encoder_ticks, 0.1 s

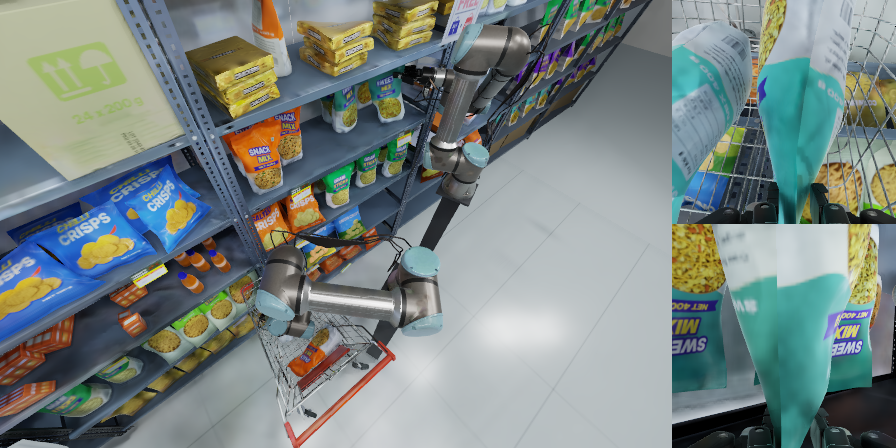R joints 19 -82 136 -226 2 -10, 472 -457 250, 93 36 1, -36 93 -3, 29. L joints 117 -5 98 -207 -119 37, 528 575 -480, 54 -27 -80, 32 94 -10, 26. Camera 5 788 844, 32 -50 -81, -84 -54 0
2260,1119,3598,-521,2075,1932,29,3376,1991,3158,-309,695,2471,26

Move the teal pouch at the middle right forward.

2213,1192,3598,-462,2324,1819,0,3378,1990,3162,-305,697,2473,0
